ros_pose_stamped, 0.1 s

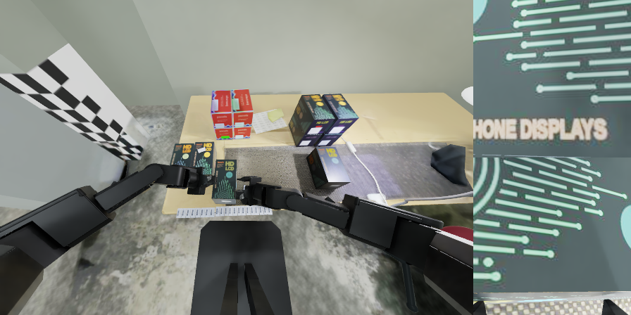R 390 17 76, 38 69 -62, 87 -5 48, 59. L 401 136 81, 14 -55 -82, -98 6 -20, 0. Base. Camera 217 26 627, 50 1 -87, 1 -100 0
right_pose: {position: {x: 0.3899, y: 0.0175, z: 0.0755}, orientation: {x: -0.585, y: -0.683, z: -0.429, w: 0.087}}
right_gripper: {position: 0.0589}
left_pose: {position: {x: 0.4011, y: 0.1363, z: 0.0809}, orientation: {x: 0.635, y: -0.714, z: 0.264, w: 0.136}}
left_gripper: {position: 0.0000}
base: {forward: 0.0000, left: 0.0000, turn_left: 0.000}

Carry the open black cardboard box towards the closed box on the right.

right_pose: {position: {x: 0.3964, y: 0.0262, z: 0.0838}, orientation: {x: -0.581, y: -0.686, z: -0.431, w: 0.083}}
right_gripper: {position: 0.0604}
left_pose: {position: {x: 0.4011, y: 0.1363, z: 0.0809}, orientation: {x: 0.639, y: -0.712, z: 0.259, w: 0.135}}
base: {forward: -0.0001, left: 0.0000, turn_left: 0.000}
